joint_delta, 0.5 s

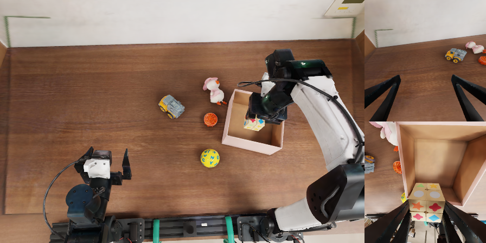R joints 3 100 87 -77 -7 15, 319 -212 163, 0 13 -99, -21 -97 -13, 50. L joints 0 2 7 -23 2 6, 226 241 158, 95 -3 -30, -6 -99 -10, 99. Camera 69 26 794, 36 -1 -93, -3 -100 0

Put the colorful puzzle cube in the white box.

R521535354650499520483
